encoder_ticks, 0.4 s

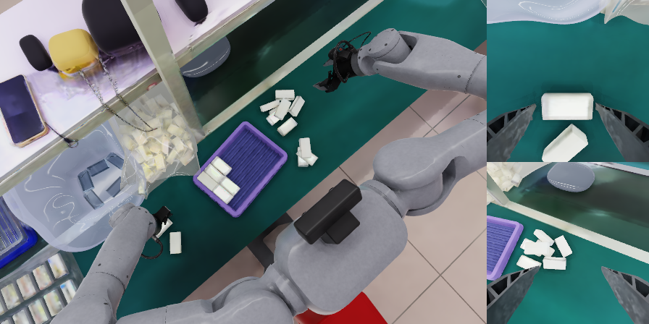R joints -43 17 15 -114 77 26 15, 347 -393 191, 49 22 -84, 39 -92 -1, 82. L joints -11 -31 58 -100 -142 26 32, 320 319 29, 0 0 -100, 14 -99 0, 81. Camera 120 124 1089, 18 -15 -97, -64 -77 0
1554,2244,2217,755,2925,2347,2221,82,1927,1694,2709,912,432,2349,2415,81

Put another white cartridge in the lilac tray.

1554,2244,2217,755,2925,2347,2221,82,1946,1677,2704,926,434,2343,2405,58
